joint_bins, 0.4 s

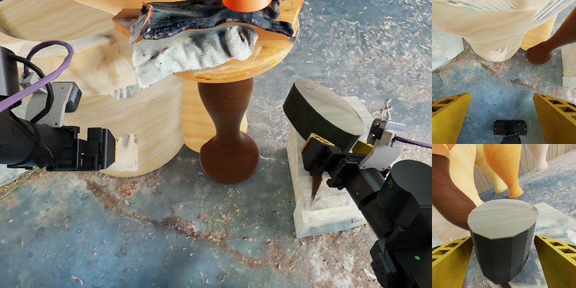R joints 8 55 30 16 -7 22, 346 -164 259, 95 25 -16, 17 -90 -40, 91. L joints 13 77 99 -82 6 11, 280 279 322, 49 0 -87, 1 -100 0, 93. Camera 12 8 721, 58 8 -81, 5 -100 -7

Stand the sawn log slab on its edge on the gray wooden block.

108 131 145 106 104 175 140 128 128 128 128 128 128 255
